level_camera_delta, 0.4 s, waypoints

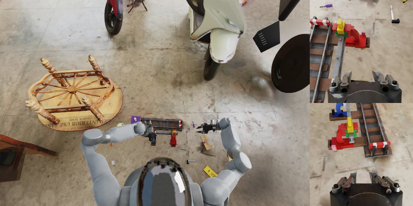R 367 1390 455, -56 82 10, 17 0 99, 31. L 0 1378 378, 43 90 0, 2 -1 -100, 50. Camera 1541, -1 88 47, 100 1 0

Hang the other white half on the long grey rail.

R500500500500500500501 L351511431499490508501
